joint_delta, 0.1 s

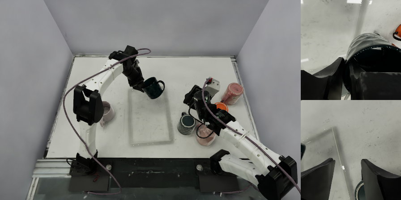R joints 33 56 43 -18 29 42, 295 -187 204, 89 0 -45, -19 -91 -38, 42. L joints -24 121 113 -66 22 -41, 375 50 160, 10 -44 -89, 22 -87 45, 7. Camera -175 8 962, 51 1 -86, 0 -100 -1

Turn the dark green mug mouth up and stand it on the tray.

R497551541377601614499 L471515523498353471493
